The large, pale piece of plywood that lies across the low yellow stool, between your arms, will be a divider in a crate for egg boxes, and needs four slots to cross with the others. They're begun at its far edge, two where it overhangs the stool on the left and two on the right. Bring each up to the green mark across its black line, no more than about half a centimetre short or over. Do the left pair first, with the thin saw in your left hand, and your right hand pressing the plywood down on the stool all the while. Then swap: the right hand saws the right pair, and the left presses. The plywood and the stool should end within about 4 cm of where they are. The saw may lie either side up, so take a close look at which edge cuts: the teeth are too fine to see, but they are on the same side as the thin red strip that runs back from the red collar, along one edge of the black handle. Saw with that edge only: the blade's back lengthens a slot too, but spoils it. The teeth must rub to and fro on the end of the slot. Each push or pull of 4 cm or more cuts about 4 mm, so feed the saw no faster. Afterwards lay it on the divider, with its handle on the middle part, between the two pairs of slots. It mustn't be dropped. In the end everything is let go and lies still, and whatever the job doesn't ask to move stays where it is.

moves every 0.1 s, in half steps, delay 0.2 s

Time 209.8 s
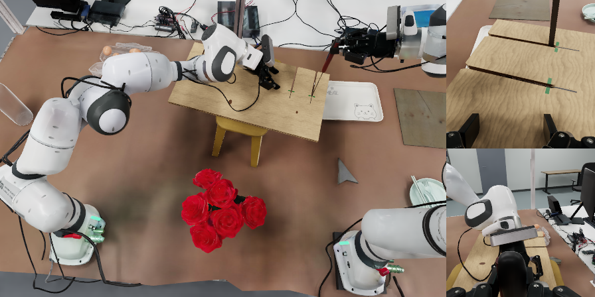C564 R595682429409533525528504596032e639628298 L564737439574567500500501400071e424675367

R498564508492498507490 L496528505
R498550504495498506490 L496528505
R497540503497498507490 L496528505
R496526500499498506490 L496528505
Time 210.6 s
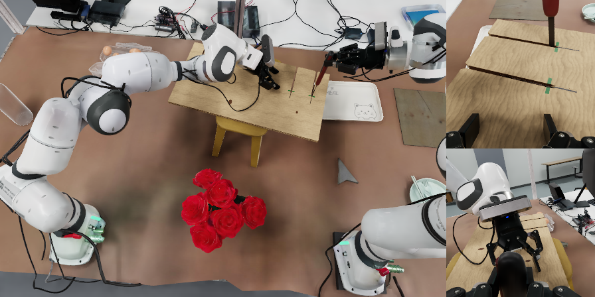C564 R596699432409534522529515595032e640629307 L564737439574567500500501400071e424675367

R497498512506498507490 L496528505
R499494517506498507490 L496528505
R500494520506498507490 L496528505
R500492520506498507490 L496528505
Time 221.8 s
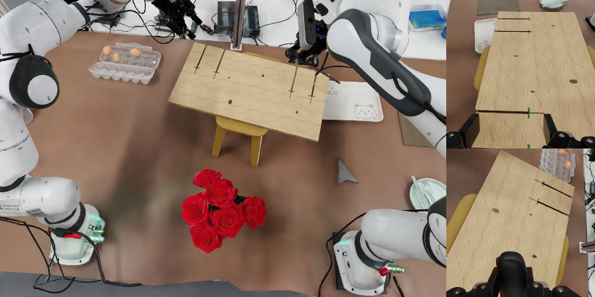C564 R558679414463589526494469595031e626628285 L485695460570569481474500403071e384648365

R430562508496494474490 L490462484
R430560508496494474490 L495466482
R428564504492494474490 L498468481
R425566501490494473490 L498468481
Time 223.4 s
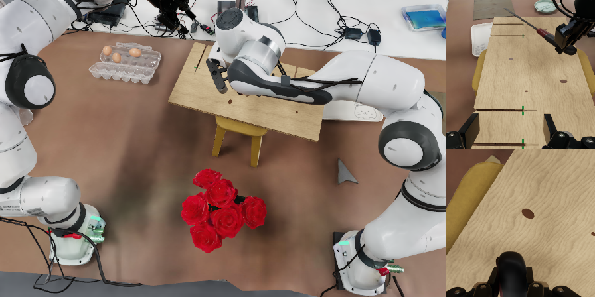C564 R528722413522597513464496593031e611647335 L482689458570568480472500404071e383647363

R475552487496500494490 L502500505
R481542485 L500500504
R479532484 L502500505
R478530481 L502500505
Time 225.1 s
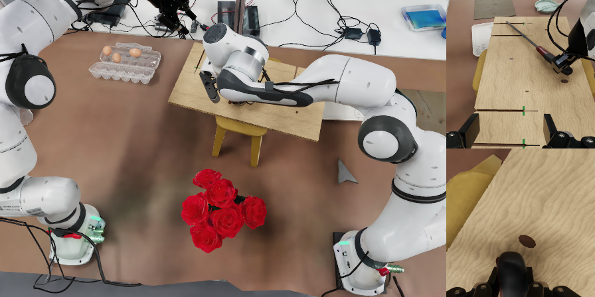C564 R525734414526596509464501593031e606654341 L482690458570568480473500404071e383647363

R491512487
R495506496
hold
R503498503
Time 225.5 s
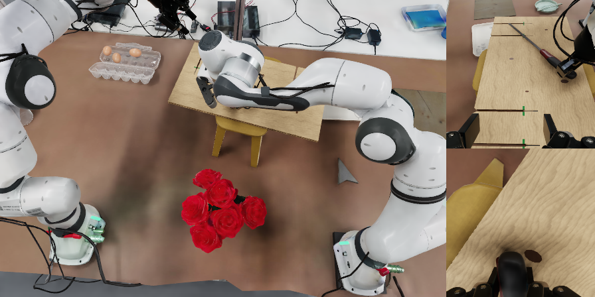C564 R523737411527596510463500593031e604655340 L482690458570568480473500404071e383647363

R503498503
R502496501
hold
hold
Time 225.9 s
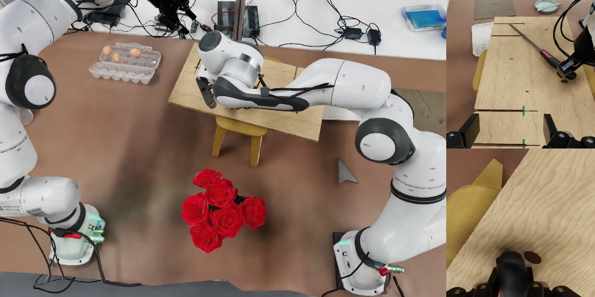C564 R523737412527596510463500593031e604655340 L482690458570568480473500404071e383647363

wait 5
R499496497
R499498497499500502532
R501498498499500502532
R501498498500500500532
R502500496500500500523
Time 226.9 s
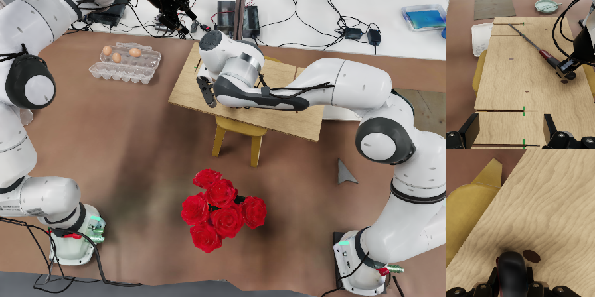C564 R523737412526596510463500593040e605655340 L482690458570568480473500404071e383647363

R502504496498500499511
R502506496
R502506496
R502506496
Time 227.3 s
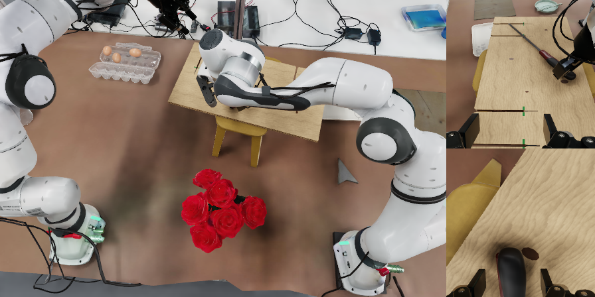C564 R523736412526596511463500593064e605654340 L482690458570568480473500404071e383647363

R502506496
R502506496
R501504498
hold
R496488498
R493474497
R488442492
R485410489
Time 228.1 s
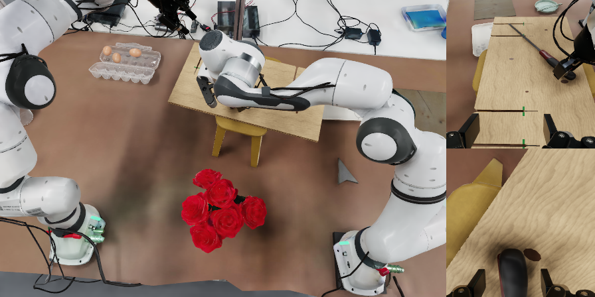C564 R523736411526596510463500593064e605654340 L482690458570568480473500404071e383647363

R504390482
R526382477
R565390473
R597398472
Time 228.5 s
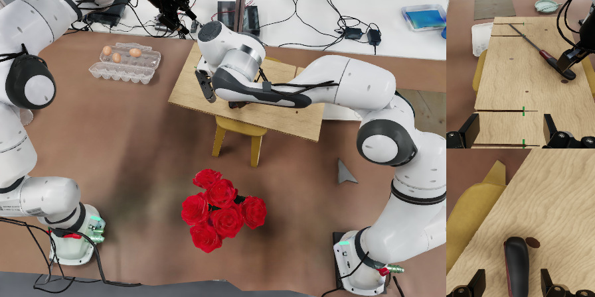C564 R523725410526596509464501593064e606651337 L482690458570568480473500404071e383647363

R622410470
R636418467
R637422464
R633424464505496498500
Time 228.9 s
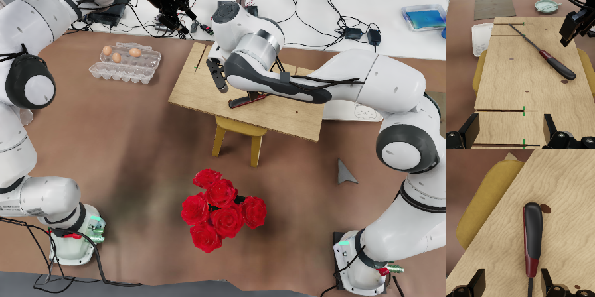C564 R536710407525596507465502594064e613642329 L482690458570568480473500404071e383647363

R626428465507496499500
R620430469507496499500
R598444474507498499500
R576456482509498500500
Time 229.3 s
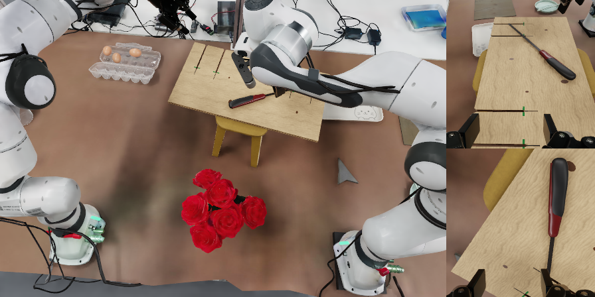C564 R554699402526596507464503593064e621633315 L482690458570568480473500404071e383647363

R544474491508498502500
R523486497506496501500
R510492502505496502500
R504494506
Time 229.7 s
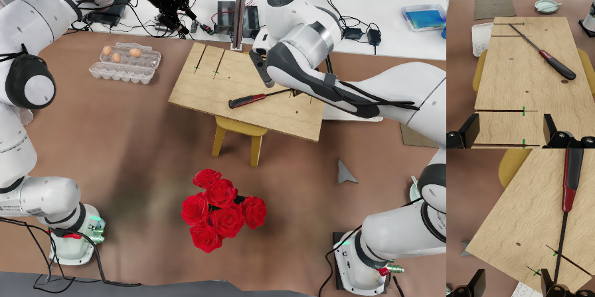C564 R563695399527596508465502594064e624630305 L482690458570568480473500404071e383647363

R503492508
R504488506
R503488503
R504490502
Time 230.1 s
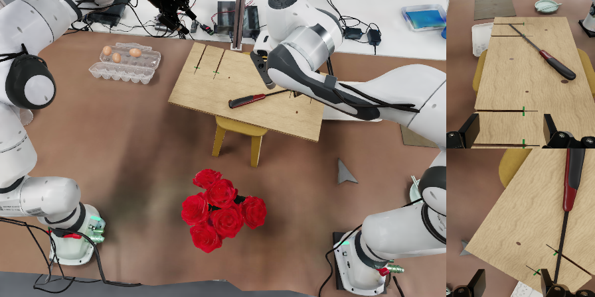C564 R563695399526596509464501593064e624630303 L482690458570568480473500404071e383647363

R501494498
hold
hold
hold
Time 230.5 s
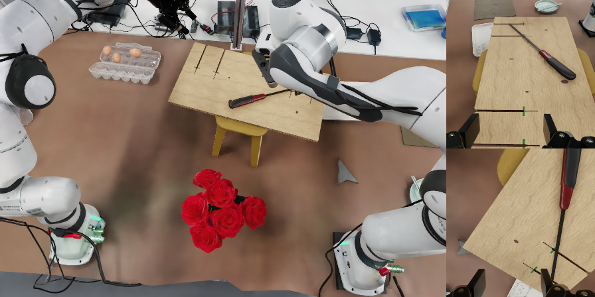C564 R564693399526596511463499593064e624629301 L482690458570568480473500404071e383647363

hold
hold
hold
hold
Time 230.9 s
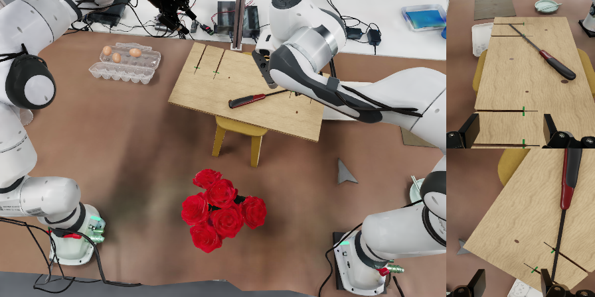C564 R564694399526596511463499593064e624629301 L482690458570568480473500404071e383647363

hold
hold
hold
hold
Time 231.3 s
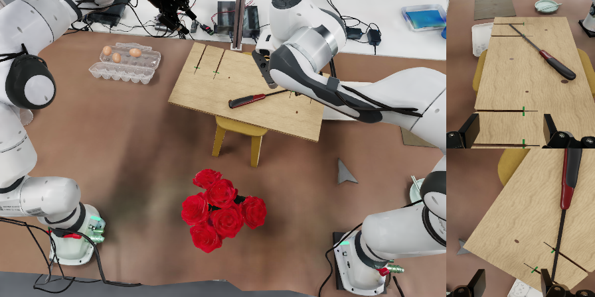C564 R564694399526596511463499593064e624629301 L482690458570568480473500404071e383647363

hold
hold
hold
hold
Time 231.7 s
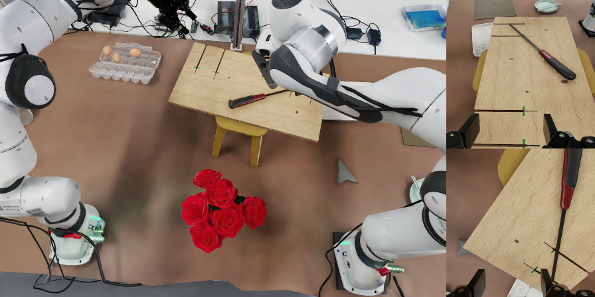C564 R564694399526596511463499593064e624629301 L482690458570568480473500404071e383647363

hold
hold
hold
hold
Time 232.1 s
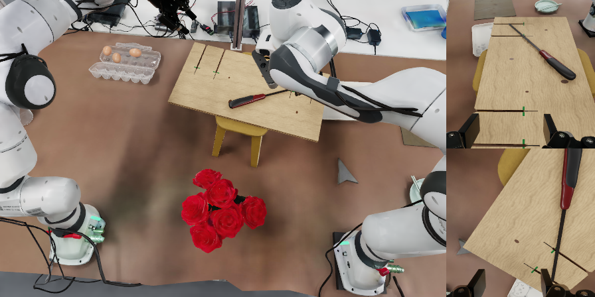C564 R564694399526596511463499593064e624629301 L482690458570568480473500404071e383647363

done
